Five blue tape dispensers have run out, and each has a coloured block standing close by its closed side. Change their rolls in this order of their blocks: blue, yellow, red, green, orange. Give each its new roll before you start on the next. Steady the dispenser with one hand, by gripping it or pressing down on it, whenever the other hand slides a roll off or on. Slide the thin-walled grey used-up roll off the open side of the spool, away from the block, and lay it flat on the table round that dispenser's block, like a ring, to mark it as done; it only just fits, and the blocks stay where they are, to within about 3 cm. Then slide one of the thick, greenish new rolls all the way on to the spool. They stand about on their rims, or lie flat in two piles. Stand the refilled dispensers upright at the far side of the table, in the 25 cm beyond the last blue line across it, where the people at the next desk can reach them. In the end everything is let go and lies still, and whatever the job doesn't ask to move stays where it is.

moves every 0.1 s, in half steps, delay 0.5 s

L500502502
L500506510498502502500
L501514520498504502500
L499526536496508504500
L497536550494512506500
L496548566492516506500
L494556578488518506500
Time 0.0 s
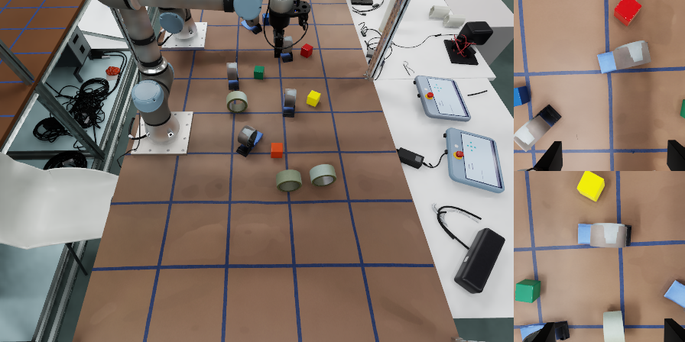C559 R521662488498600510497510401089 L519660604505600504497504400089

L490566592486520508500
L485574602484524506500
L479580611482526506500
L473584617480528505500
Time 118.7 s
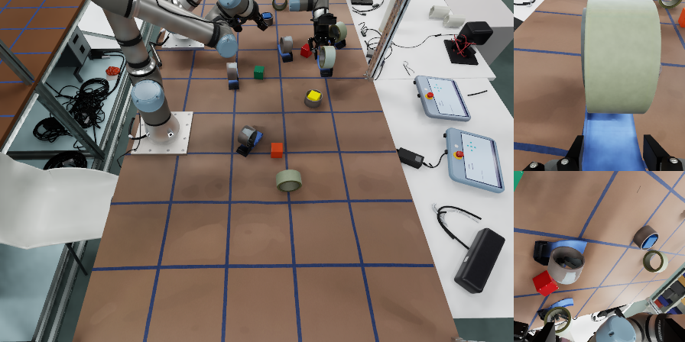C559 R509670560538563567450453573088 L585717547503560420401493491054

L586546580506468498490
L625566625508450496490
L646574654508438494490
L644572660506436494490
L618558639504446494490
L581538600502462496490
L550522563500476498490
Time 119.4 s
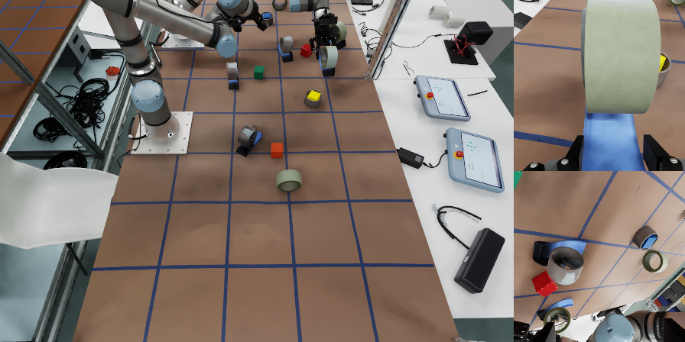C559 R509670560538563568450453573088 L589719551507561421401493486054

L527512533500486498490
L514506518500494500490
L506504508
L504502506
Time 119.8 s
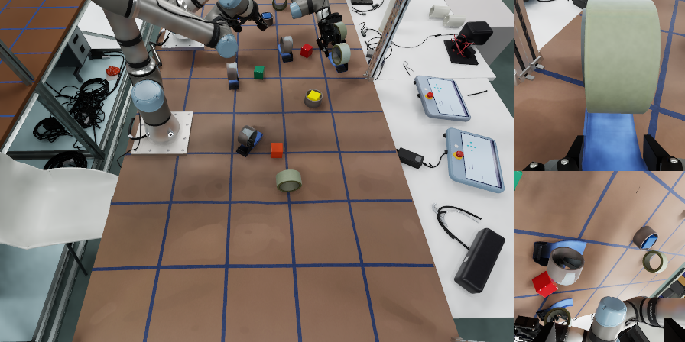C559 R509670560538563568450453573088 L606728568527563427408496462054

L502502504
hold
hold
hold
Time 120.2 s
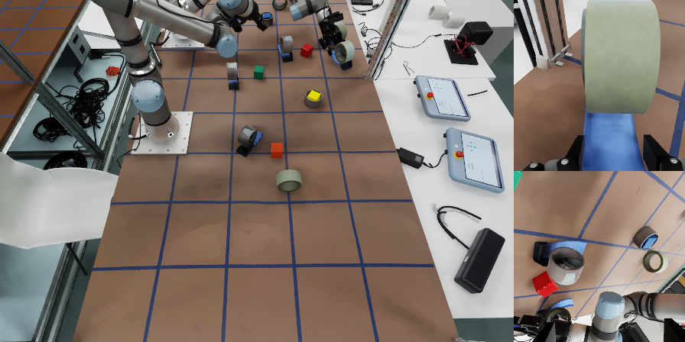C559 R509670560538563567450453573088 L610729574533563430411497455054

hold
hold
L500506498498500498490
L500512498496500496490
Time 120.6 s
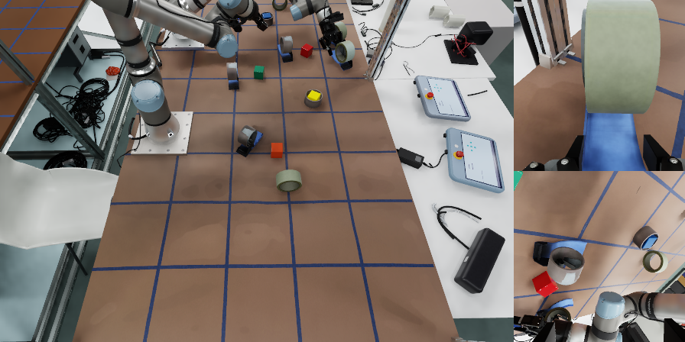C559 R509670560538563567450453573088 L611730574533563430411497455054

L500520498494500496490
L498524498494500496490
L498530498494500498490
L498532498
L498532500
L498530500
L500524500
L500518500
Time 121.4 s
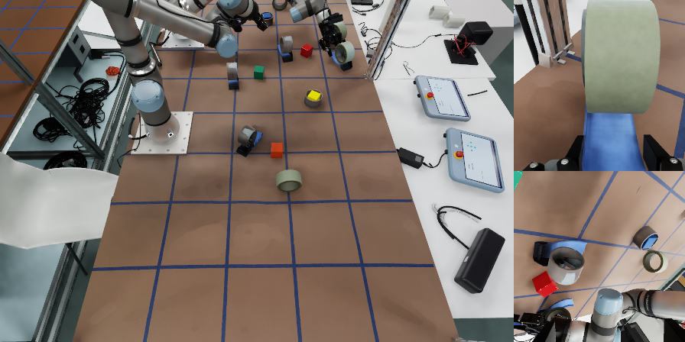C559 R509670560538563567450453573088 L611732574534561428411498455054

L500512500
L500508500
L500504500500498500535
L500504500500498500535
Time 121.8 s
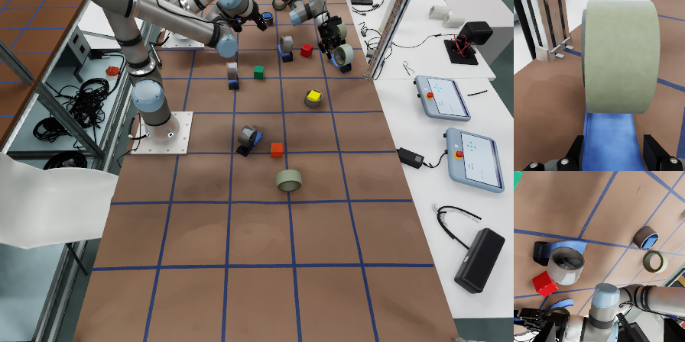C559 R509670560538563567450453573088 L610735574534560428411497455054

L500502500500500500535
L500502500500500500535
L500504500500500500527
L500502500500500500511
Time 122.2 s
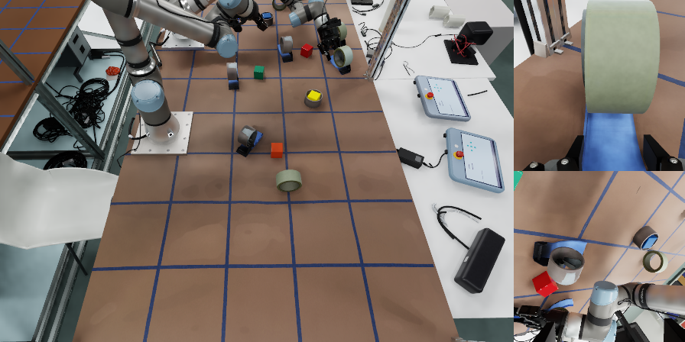C559 R509670560538563567450453573088 L610737574534560428411497455054

L496496506
L492488514
L489482520
L489472526
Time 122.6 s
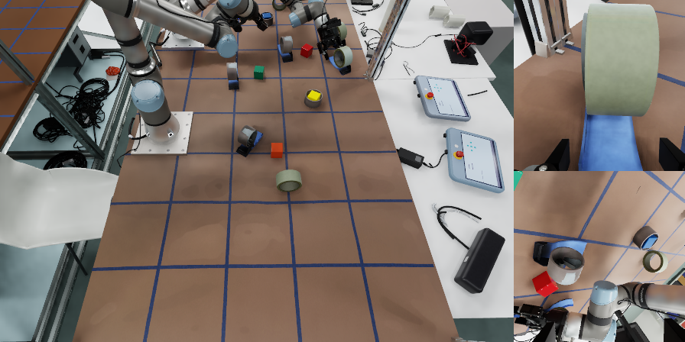C559 R509670560538563567450453573088 L611737574535560428411497455083

L487468528
L487468530
L487468530
L487468530
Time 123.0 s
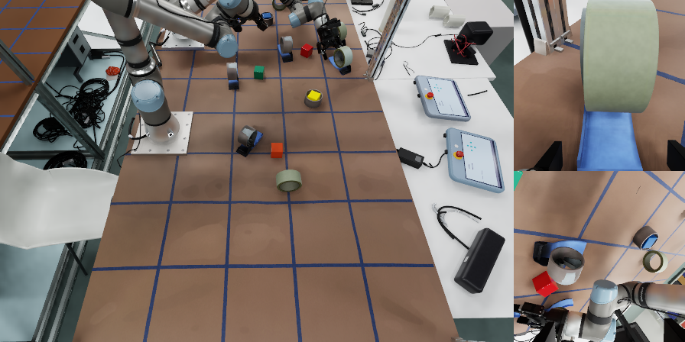C559 R509670560538563567450453573088 L610738575535560428411497455088

L487468530
L487468530
L489462528
L489458524
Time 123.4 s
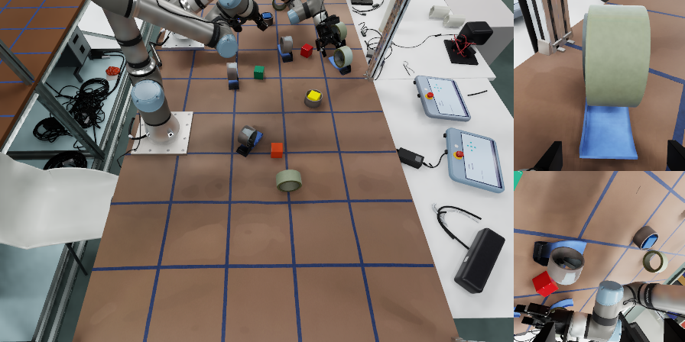C559 R509670560538563567450453573088 L608735578535560428411497455088

L491454522
L490452518
L492450518
L492450518
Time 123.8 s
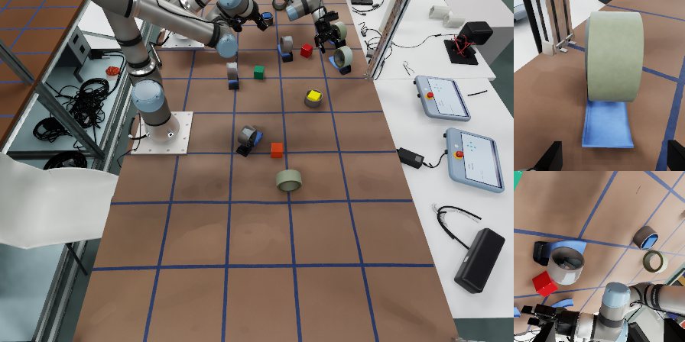C559 R509670560538563567450453573088 L607732581535560428411497455088

L492448518
L492448518
L494458512
L496470508
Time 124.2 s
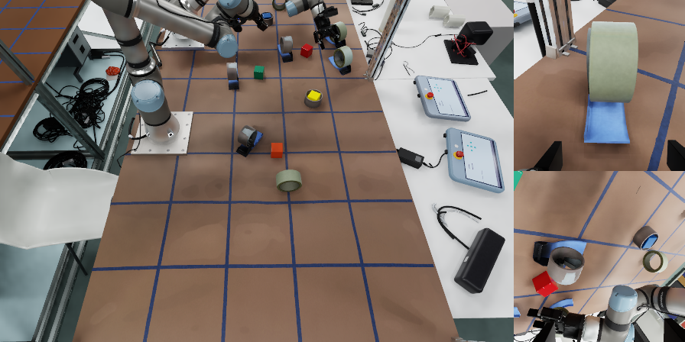C559 R509670560538563567450453573088 L605728584535560428411497455088

L498480504
L498486502
L500490502
L500492502
